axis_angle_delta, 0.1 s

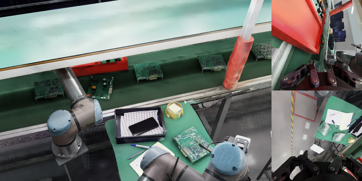R 368 -366 416, 48 3 -88, -1 100 2, 88. L 179 815 94, 9 -85 -52, 0 -53 85, 38. Camera -145 -543 1292, 37 56 -74, 84 -55 0

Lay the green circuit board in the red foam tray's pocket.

left position: -1.6 0.3 -1.0; rotation: 0.75 0.49 -0.45 2.5; gripper: 3.8
